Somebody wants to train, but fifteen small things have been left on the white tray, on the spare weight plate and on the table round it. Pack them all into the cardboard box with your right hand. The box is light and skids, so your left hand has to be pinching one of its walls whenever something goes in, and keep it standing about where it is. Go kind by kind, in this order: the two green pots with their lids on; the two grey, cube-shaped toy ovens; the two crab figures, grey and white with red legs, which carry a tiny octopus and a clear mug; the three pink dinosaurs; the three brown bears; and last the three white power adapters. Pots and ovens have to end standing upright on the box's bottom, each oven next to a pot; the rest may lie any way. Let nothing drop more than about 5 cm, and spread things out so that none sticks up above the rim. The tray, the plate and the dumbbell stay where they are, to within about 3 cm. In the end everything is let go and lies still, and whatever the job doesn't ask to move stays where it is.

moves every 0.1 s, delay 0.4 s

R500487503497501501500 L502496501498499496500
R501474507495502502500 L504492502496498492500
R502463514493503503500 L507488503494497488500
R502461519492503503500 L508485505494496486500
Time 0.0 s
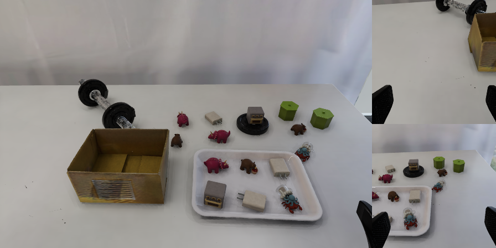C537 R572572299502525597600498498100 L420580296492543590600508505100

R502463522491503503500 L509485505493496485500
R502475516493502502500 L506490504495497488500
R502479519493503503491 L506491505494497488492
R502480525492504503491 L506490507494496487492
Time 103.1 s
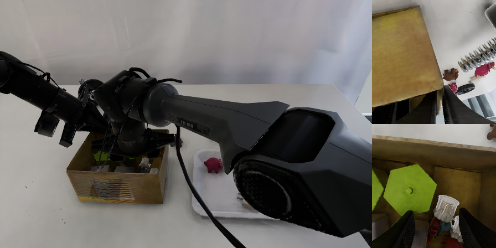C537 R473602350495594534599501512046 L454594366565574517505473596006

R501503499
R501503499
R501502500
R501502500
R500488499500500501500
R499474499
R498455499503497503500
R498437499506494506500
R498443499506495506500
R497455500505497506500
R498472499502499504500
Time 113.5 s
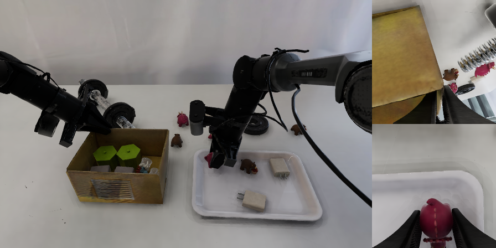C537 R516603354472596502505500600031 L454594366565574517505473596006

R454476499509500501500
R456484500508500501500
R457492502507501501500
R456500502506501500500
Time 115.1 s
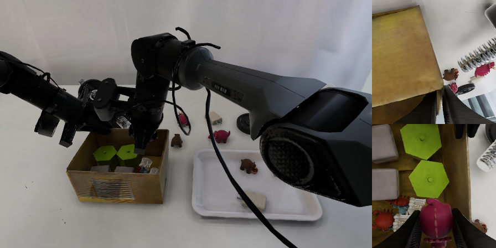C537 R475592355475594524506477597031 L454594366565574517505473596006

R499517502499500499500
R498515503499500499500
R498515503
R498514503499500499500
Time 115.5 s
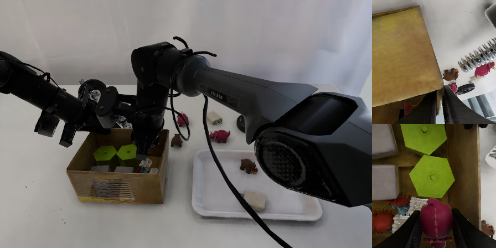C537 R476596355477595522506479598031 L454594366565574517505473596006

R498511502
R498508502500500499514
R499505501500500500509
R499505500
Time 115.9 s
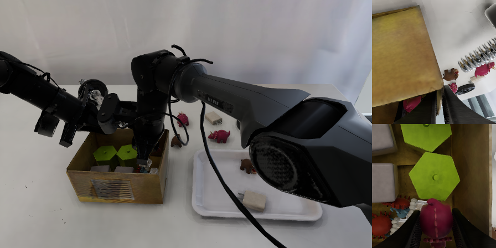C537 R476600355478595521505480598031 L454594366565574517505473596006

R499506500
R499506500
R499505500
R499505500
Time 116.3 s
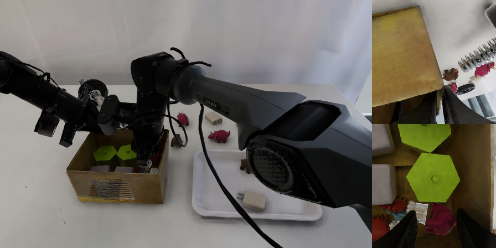C537 R476601355478595521505480598041 L454594366565574517505473596006

R499504500
R499502500
hold
hold
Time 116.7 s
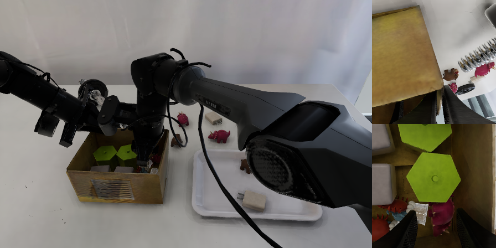C537 R476601355479596520505480598041 L454594366565574517505473596006

hold
hold
R500487497501500501500
R500474495503500502500
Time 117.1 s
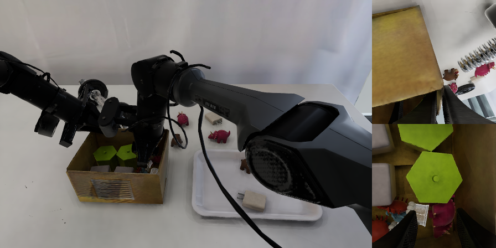C537 R476602355479595521505480598041 L454594366565574517505473596006

R502454500505502506500
R502439506507504509500
R508450519506511511500
R516467530503517511500
R520483537500522511504
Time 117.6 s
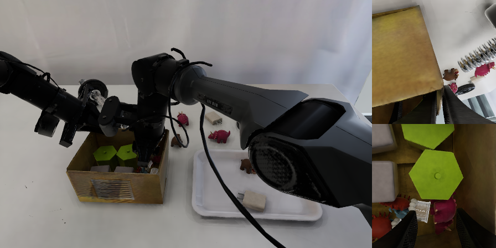C537 R476598354478595522506479598041 L454594366565574517505473596006

R521490540499523511500
R518497537500522512500
R516501534502521513500
R514503532504521514500
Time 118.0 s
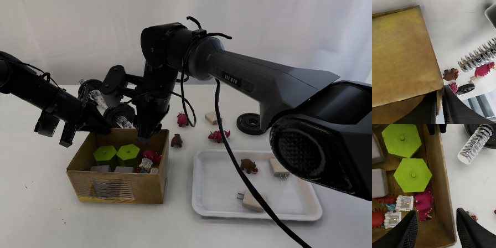C537 R479586360472592529519475595041 L454594366565574517505473596006

R514504531504521514500
R514502530505521515500
R514500530505521515500
R514500529506521515505
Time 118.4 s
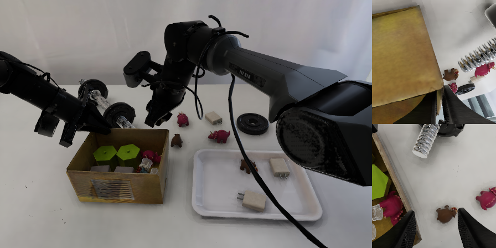C537 R485587372470588537544479587044 L454594366565574517505473596006

R513502529506521515505
R514504528506521515500
R513503527505520514500
R511502521504515509500
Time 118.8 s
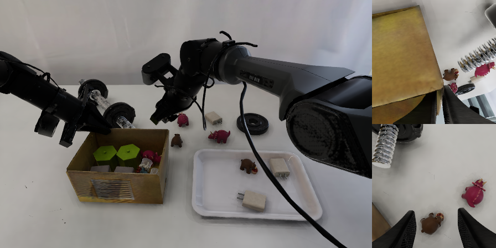C537 R490591382468581548568484572046 L454594366565574517505473596006

R510504518503512507500
R509505516503511506500
R509506515503510506500
R509505513502509506500
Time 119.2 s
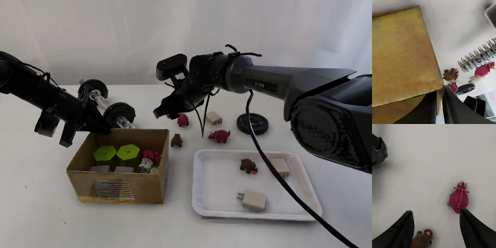C537 R493594390468574559584493554048 L454594366565574517505473596006

R508503510502507504500
R507502510502506503500
R507502510502506503500
R507502510502506503500
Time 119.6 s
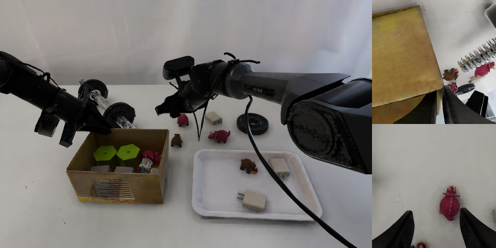C537 R495596393470571564589496546048 L454594366565574517505473596006

R507501510502506504500
R506499508502504503500
R504498506502502501500
R503498504
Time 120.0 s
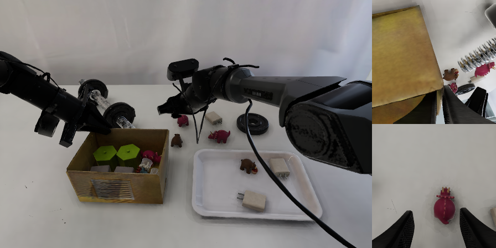C537 R497598396472570566592500539048 L454594366565574517505473596006

R503499503
R502498503
R502498503
R502498503
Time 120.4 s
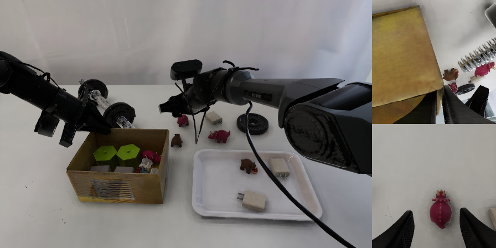C537 R497598397473568568594502535048 L454594366565574517505473596006

R502498503
R501498502
R500497502
R499497501
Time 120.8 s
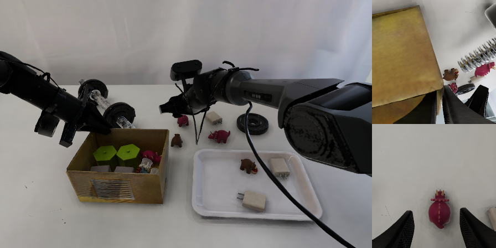C537 R498598397473568568593501536048 L454594366565574517505473596006

R499498501
hold
hold
hold
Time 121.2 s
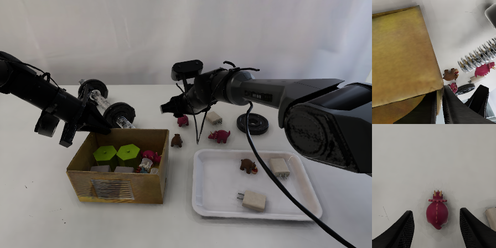C537 R498598398474568568594501535048 L454594366565574517505473596006

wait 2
R499507501498503500500
R498514503496505499500
R497524506494506499500
R496530505493505498500
R496530503494504497500
R497521500495503497500
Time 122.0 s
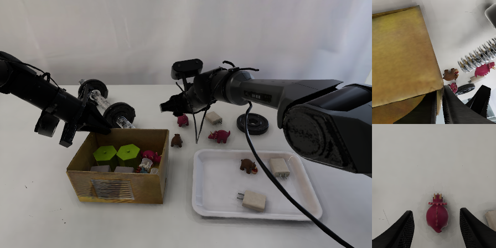C537 R498598400475567569594501533048 L454594366565574517505473596006

R497516500497501498500
R496513501
R496512502
R497512501
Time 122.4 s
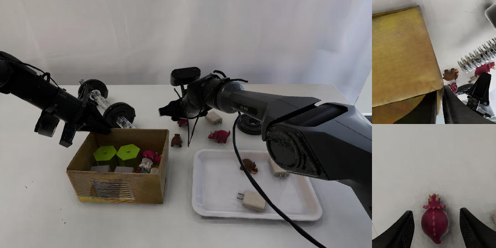C537 R497606402479571567596502528048 L454594366565574517505473596006

R498511499
R499507498
R499505497
R499503496498500499495
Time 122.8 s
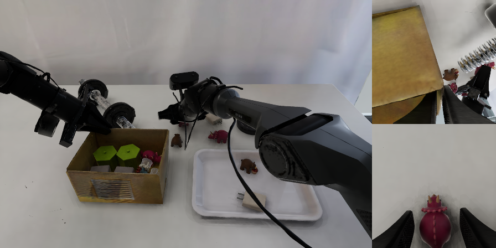C537 R497610404480571567596502527048 L454594366565574517505473596006

R499502496498500499495
R499502496498500499492
R499502496498500499492
R499503497498500499492
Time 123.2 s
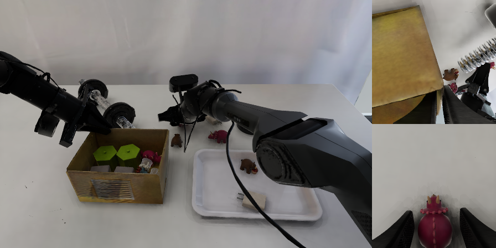C537 R496612404480571567596501527047 L454594366565574517505473596006

R498502498499500500492
R498501498499499500492
R499501499499500500492
R500501499500500500492
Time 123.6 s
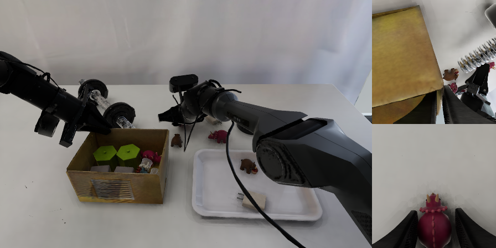C537 R497612404481572567596501527037 L454594366565574517505473596006

R500501500500500500495
R500501500500500500495
R500496500500500500506
R500492499
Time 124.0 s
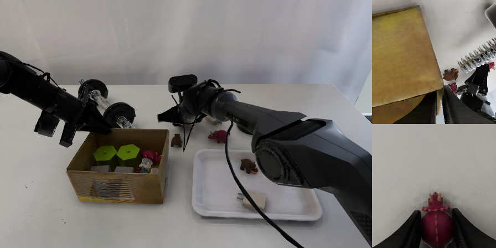C537 R496612404481573566596501527031 L454594366565574517505473596006

R500492499
R500493500
R500493500
R500493500
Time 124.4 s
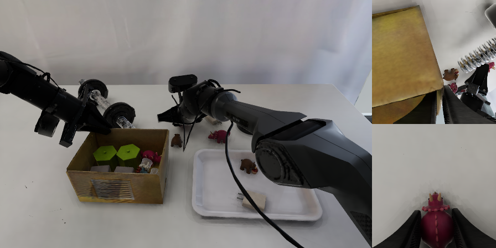C537 R496612404481573566596501527031 L454594366565574517505473596006

R500493501
R499493500
R500494501
R500494501
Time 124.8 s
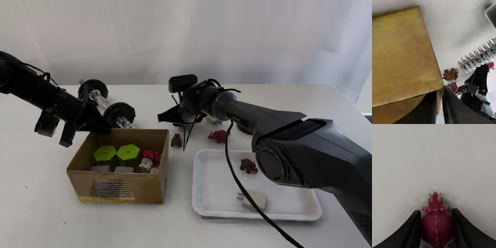C537 R496612403481573565596501527031 L454594366565574517505473596006

R500496501
hold
hold
hold
hold
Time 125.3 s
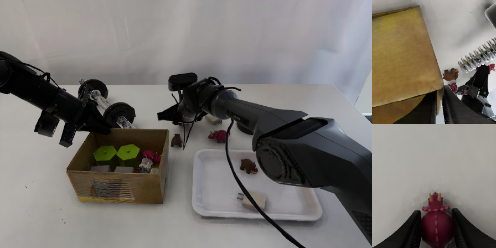C537 R496610403481573566596501527031 L454594366565574517505473596006

R501489494
R503477488
R499459480496499501500
R494444475495499502500
R486443464490498503500
R481450455487498503500
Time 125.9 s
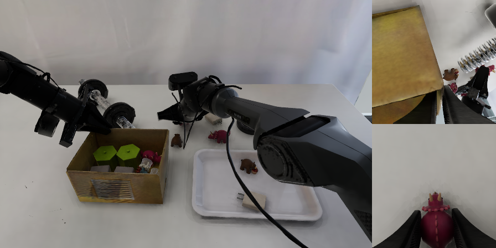C537 R497608401482574564596500527031 L454594366565574517505473596006

R479469453487497502500
R479484453488498502500
R479492455489498501500
R486500468492500501500
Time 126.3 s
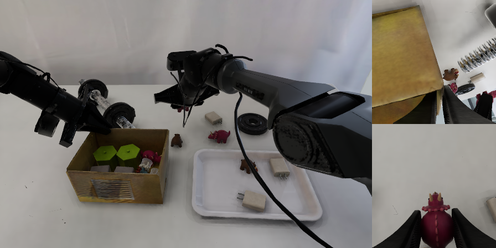C537 R496592394479577560596505527031 L454594366565574517505473596006

R488503469492500501500
R487504466492500501500
R483504460491500501500
R486503469493500501500
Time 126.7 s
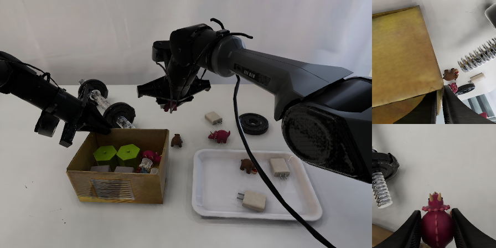C537 R487583378475584549595510530031 L454594366565574517505473596006

R485503468493500501500
R484503464493500501500
R484504460492500501500
R488503469493500501500
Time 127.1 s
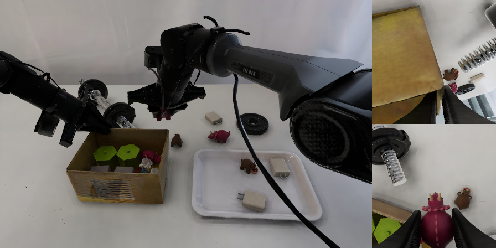C537 R484584370475586544595513530031 L454594366565574517505473596006

R487504468493500501500
R486505465492500501500
R484506459491500501500
R488504469493500501500
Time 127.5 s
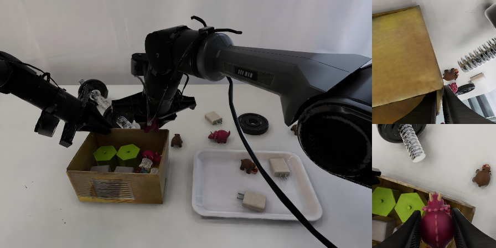C537 R478584357473589537594517530031 L454594366565574517505473596006

R491514475495500500500
R494522481496500500500
R495526485497501500500
R494522489
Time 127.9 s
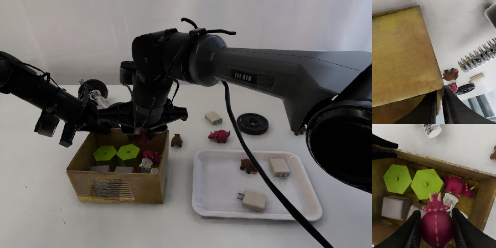C537 R474584348471591531594520529031 L454594366565574517505473596006

R494518494
R495516498
R497514500
R497514501
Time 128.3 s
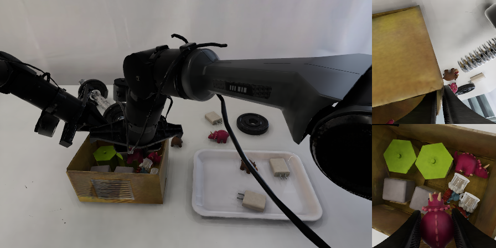C537 R473591341472592526594520529031 L454594366565574517505473596006

R498515500
R498516500
R498517500
R498516499
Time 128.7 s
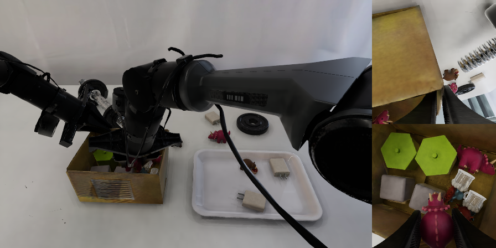C537 R472593340471592527593521529031 L454594366565574517505473596006

R498512499499500500514
R498510499499500500509
R499508499
R499508500
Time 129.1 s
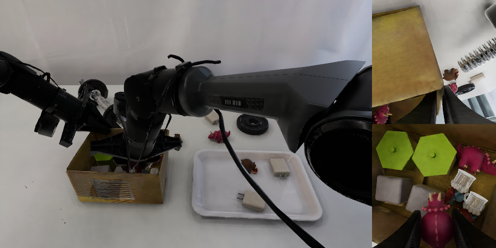C537 R472597340471592527593521528031 L454594366565574517505473596006

R499508500
R499508500
R500507500
R500504500
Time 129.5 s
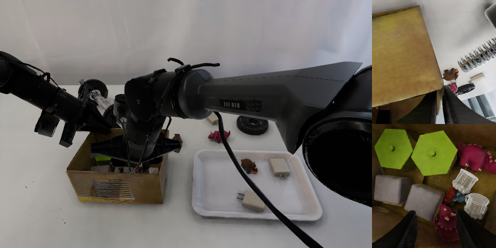C537 R472597340470592527593522528041 L454594366565574517505473596006

R500502499
hold
hold
hold
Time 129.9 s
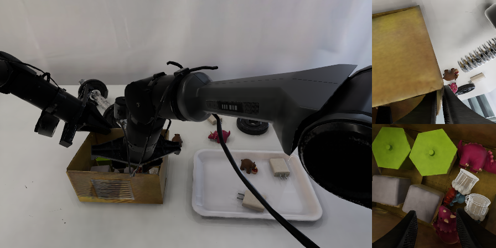C537 R472599340471592527593522528041 L454594366565574517505473596006

hold
R501486501
R503473501
R504454505500498499500
R506439510501496499500
R519450518503493499506
R532468523504490499506
R539485526504488498500
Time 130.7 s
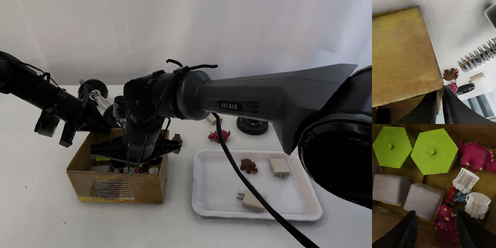C537 R471595340471592526593521529041 L454594366565574517505473596006

R531493519503491498500
R530499517503489498500
R532501517503487498500
R536502522505485499500
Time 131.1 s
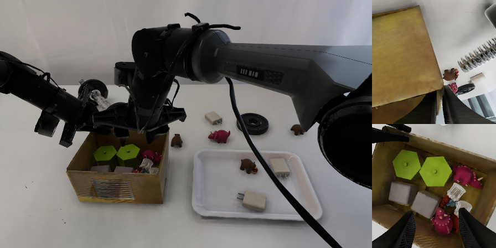C537 R476582346469591527590520538045 L454594366565574517505473596006

R538503526506485499505
R537504527507484500505
R533503524507484500500
R533506524506484499500
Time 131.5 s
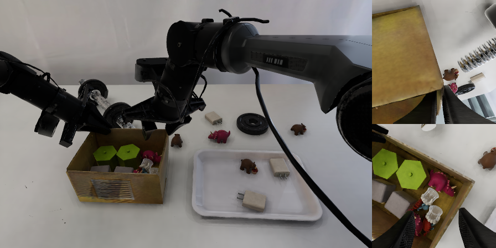C537 R488584353467591524584517552046 L454594366565574517505473596006

R534510524506484499500
R532512522505485499500
R533511523505484499500
R534511523505483499500
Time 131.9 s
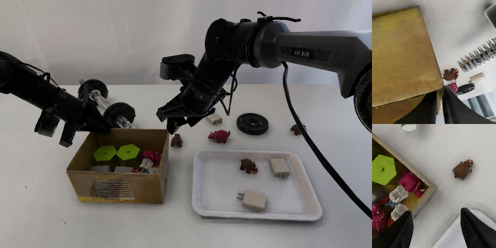C537 R498585360463590525575513565050 L454594366565574517505473596006

R532509521505484499500
R531508519504485499505
R528506517503486499505
R525505515503487499500
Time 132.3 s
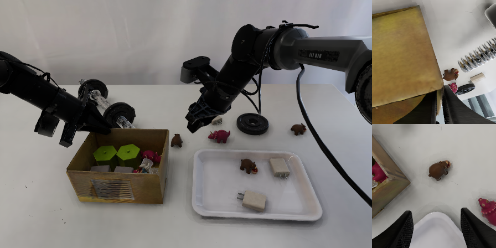C537 R508590368460588524562508578050 L454594366565574517505473596006

R521504512502489499500
R515502507501492500500
R512501505500494500500
R510500504500495500500
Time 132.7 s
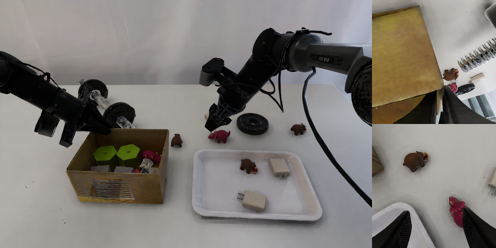C537 R518594376457588522549502587054 L454594366565574517505473596006

R510500504500495500500
R510500504500496500500
R509500503500496500500
R509500503500496501500
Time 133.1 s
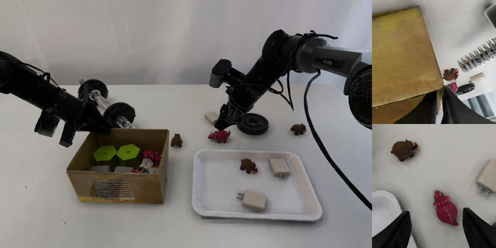C537 R523596379456587521541499591054 L454594366565574517505473596006

R509499503500496501500
R507498502
R505498500
R503497499
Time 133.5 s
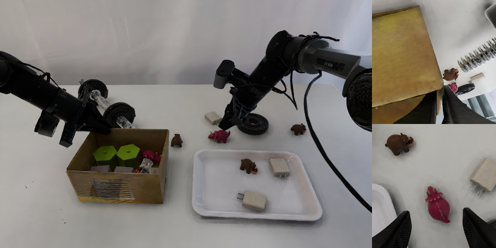C537 R526597381456587520536497593054 L454594366565574517505473596006

R502497498
R502497498
R502497498
R501497499
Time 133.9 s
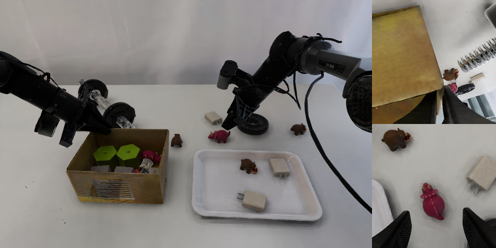C537 R527598382455587520535496594054 L454594366565574517505473596006

R501498500
hold
hold
hold
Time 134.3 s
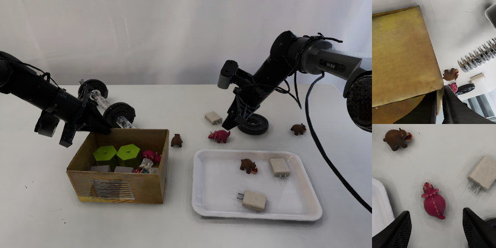C537 R527597381455587519534497594054 L454594366565574517505473596006

hold
hold
hold
R497509501
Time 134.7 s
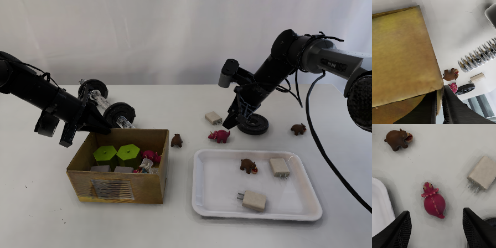C537 R527597381454587519534498594054 L454594366565574517505473596006

R494519502499500499500
R492527502
R490530503499500499500
R490526504
R490522503500500499500
R491517504
R493513504
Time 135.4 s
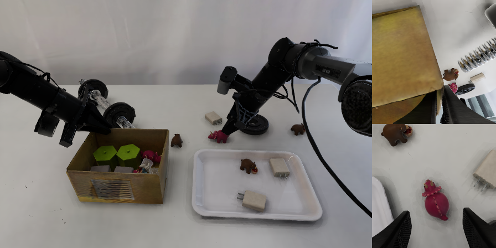C537 R527603381455588516534500594054 L454594366565574517505473596006

R494510505
R494508505
R495504504
R495501504
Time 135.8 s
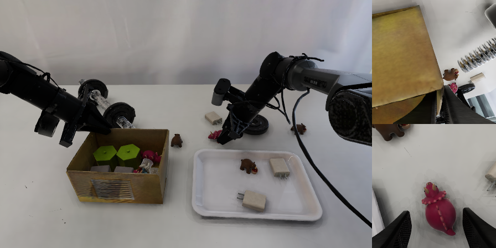C537 R524610381456589514534502594054 L454594366565574517505473596006

R496499503502500500495
R496499503501499500495
R496500503501500500492
R496500502501500500492
